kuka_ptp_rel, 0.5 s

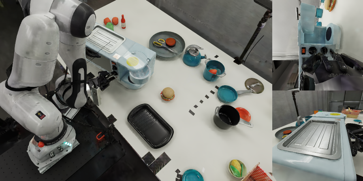R joints 12 38 19 -164 -148 77 87, 408 109 89, 98 -5 -18, -19 -7 -98, 36. Camera 78 -449 971, 35 38 -86, 74 -68 0

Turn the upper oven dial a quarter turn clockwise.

PTP_REL {A1 6.21, A2 -5.22, A3 2.93, A4 -1.62, A5 14.26, A6 3.02, A7 -34.59}
GRIP(35.9)
